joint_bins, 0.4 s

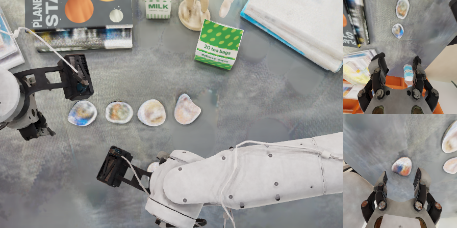R joints -21 -71 -15 -110 -29 34 69, 223 26 33, 7 16 -99, 91 -42 0, 75. L joints -5 -28 12 -116 13 -21 -68, 346 231 169, 3 -10 -99, -97 -26 0, 68. Camera 222 6 913, 15 0 -99, -3 -100 0

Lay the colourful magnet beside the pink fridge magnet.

126 127 126 133 128 126 124 157 128 128 128 128 128 128 128 147
